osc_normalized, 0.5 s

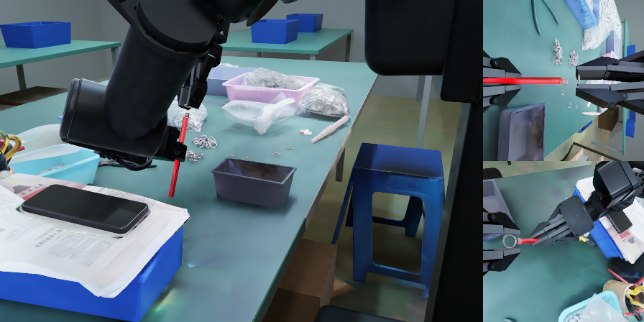R 349 99 187, 0 50 -87, 88 -41 -24, 20. L 348 162 99, -1 -87 -50, -100 1 0, 10. Camera -43 894 389, 32 -88 -35, -94 -34 0

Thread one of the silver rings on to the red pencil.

[-0.001, 0.037, -0.046, 0.000, 0.000, 0.000, 0.83, 0.000, 0.000, 0.000, 0.000, 0.000, 0.000, 1.00]
